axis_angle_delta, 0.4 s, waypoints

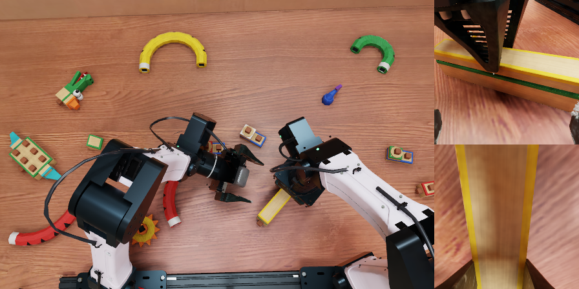R 211 -140 50, 0 12 -99, -69 -72 -9, 31. L 230 -54 55, -28 -89 -36, -93 35 -13, 91. Camera 19 24 908, 34 1 -94, -2 -100 -1

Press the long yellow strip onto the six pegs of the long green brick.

right position: -0.8 -0.2 -0.6; rotation: -0.65 0.76 -0.05 0.4; gripper: 0.0
left position: 0.0 0.0 0.0; rotation: 0.02 -0.70 0.72 0.1; gripper: 9.2
